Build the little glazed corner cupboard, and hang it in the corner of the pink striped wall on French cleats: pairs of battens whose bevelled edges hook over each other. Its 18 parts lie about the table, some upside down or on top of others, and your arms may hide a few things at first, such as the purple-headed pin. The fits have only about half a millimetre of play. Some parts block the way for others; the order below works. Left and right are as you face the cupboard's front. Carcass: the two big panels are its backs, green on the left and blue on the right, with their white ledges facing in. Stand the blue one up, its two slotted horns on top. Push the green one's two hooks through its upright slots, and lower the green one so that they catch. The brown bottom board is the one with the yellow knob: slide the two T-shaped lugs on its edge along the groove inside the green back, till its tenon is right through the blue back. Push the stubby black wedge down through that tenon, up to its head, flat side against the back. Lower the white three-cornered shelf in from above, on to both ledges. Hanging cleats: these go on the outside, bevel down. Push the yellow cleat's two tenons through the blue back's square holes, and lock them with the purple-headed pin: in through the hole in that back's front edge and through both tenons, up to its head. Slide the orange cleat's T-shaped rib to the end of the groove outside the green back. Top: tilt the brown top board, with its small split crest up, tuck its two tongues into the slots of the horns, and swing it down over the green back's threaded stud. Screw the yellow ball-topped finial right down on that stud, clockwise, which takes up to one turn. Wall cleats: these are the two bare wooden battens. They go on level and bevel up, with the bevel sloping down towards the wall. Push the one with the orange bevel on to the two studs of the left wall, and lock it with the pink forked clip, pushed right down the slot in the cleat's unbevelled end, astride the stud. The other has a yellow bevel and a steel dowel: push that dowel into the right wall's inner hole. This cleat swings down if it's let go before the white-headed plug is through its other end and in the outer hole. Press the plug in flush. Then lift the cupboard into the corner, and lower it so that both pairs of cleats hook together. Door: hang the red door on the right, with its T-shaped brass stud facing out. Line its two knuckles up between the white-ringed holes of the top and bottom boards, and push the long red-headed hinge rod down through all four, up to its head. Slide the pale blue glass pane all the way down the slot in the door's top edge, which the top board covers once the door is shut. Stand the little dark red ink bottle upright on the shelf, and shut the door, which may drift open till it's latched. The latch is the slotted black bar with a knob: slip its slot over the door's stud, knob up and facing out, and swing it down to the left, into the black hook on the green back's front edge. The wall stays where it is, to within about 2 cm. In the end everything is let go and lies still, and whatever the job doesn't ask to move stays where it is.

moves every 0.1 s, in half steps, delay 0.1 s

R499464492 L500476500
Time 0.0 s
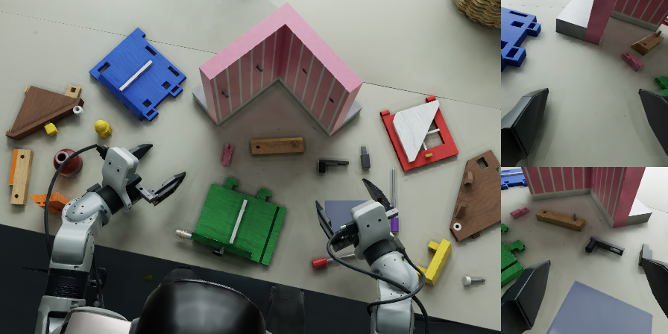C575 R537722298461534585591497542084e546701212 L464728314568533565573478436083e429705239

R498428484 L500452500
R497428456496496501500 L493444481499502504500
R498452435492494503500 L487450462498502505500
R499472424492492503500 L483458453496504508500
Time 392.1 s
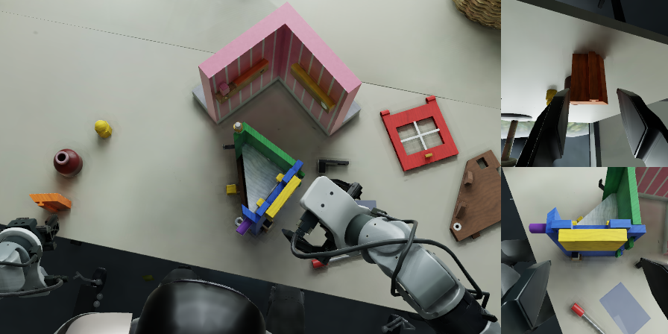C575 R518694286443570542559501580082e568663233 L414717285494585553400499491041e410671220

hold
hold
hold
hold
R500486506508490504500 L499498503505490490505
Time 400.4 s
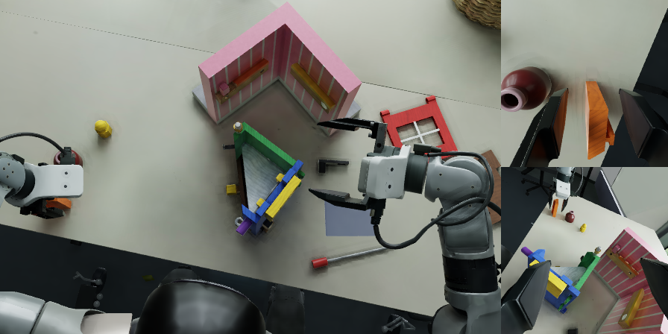C575 R520669298408531524511460591082e566669242 L422723294525597499505498400046e413652256

L497502497
L497502497
L497502497
hold
L497502499499500498460
L497500499499500498460
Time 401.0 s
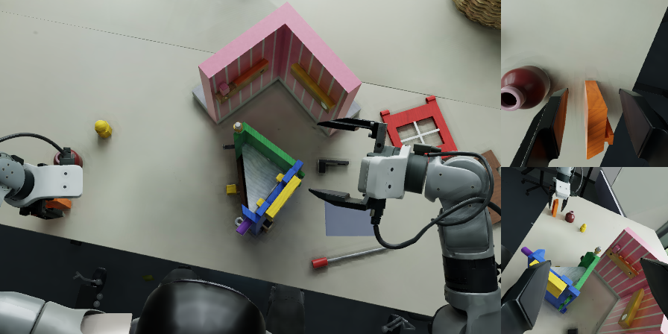C575 R520669298408531524511460591082e566669242 L422724293525597499505497400039e413652256

L500500500499500498467
L502500499500500500486
L502500499500500500487
L502500499500500500487
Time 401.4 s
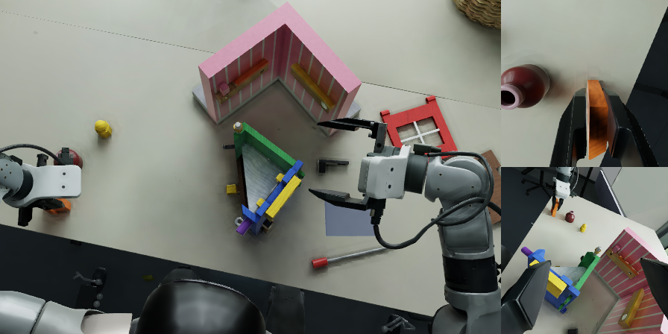C575 R520669298408531524511460591082e566669242 L421724293525597499505497400013e413652257

hold
hold
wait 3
R497498499511498494467 L500486500
R496496499523496488467 L500474500
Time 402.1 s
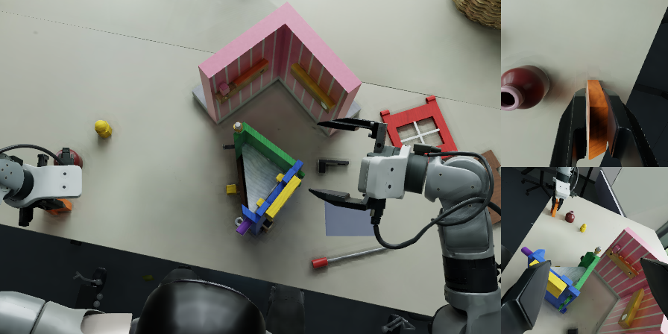C575 R520669298408530524510459591071e566669241 L422723293526596499506497400013e412653255

R495494498534494482479 L513454500504502494490
R496494499536494481500 L525440500509508490490
R496494499536496481500 L545442501517512483490
R496496499534496482500 L559448505522516479490
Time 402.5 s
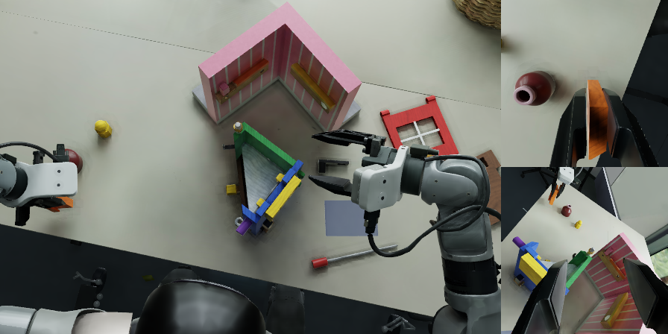C575 R519668298410534527503443582050e566669241 L425716293532595502505501400013e409656249

R495496498534496482500 L570454507525518474490
R495494498536494481500 L573452508528518471490
R495494498536494481500 L574452506527518469490
R496496499536496481500 L578450504529518468490
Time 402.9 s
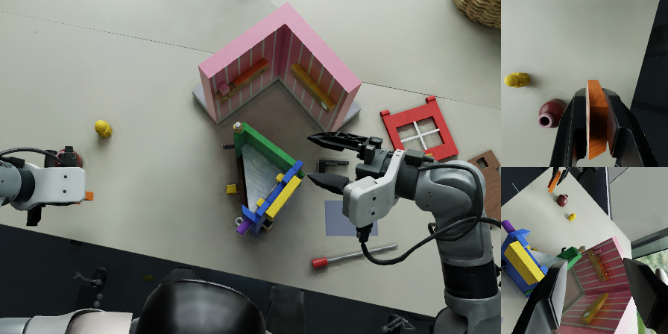C575 R518666297413538532492426567050e566669241 L436708294548587513498516401013e407661243

R494496500534496482500 L580450504527518469490
R496496499534496482500 L579452502527518467490
R497498499523496488500 L577452502527518467490
R500500500511498494500 L577452501526518465490
